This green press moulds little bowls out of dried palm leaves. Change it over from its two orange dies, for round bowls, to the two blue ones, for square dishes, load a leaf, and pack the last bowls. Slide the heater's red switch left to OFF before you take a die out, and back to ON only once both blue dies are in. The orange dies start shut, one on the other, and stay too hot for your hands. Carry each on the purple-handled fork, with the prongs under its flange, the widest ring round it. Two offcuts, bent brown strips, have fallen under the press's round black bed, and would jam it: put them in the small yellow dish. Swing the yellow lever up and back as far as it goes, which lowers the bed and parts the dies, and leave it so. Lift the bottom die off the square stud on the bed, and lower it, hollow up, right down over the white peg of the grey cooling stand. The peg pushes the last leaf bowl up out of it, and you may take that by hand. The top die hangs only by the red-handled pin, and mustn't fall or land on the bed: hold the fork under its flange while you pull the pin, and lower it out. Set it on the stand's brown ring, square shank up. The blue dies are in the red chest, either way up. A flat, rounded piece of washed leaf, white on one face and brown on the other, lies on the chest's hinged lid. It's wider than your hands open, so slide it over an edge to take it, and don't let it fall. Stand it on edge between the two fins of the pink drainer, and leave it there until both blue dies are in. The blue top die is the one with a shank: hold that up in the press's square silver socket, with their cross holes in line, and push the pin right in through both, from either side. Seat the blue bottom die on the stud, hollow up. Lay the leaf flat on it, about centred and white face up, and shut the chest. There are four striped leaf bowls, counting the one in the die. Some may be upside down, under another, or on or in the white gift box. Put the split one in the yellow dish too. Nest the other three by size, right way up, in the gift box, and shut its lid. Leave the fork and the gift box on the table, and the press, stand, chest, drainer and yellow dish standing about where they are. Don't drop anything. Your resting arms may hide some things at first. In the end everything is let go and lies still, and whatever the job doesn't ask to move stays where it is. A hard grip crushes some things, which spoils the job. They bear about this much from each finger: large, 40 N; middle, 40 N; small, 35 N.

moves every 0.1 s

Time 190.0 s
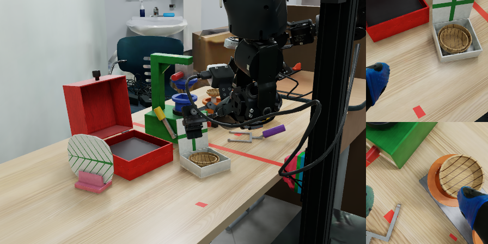C520 R525589557432573488484502599073e613538540 L507581450468550580593501537089e522501397

R498497519500501499500
R497496519e493491510
R497496515e494491510
R500498513500501499500
R499499509
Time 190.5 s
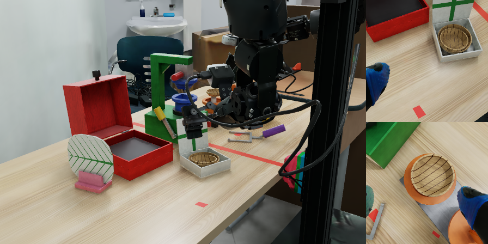C520 R524588564433573489486502599073e611535544 L507581450468550580593501537089e522501397

R499499508
R499499507
R498499506e497493507
R497498506e496492507
R500499506
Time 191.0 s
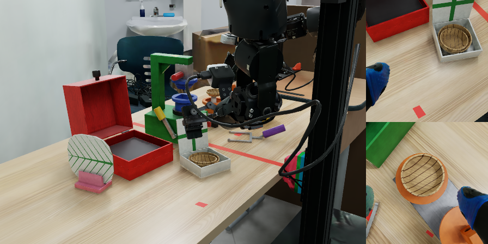C520 R524587568433574489486502599073e609533546 L507581450468550580593501537089e522501397

R500499504
hold
hold
hold
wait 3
R495507498
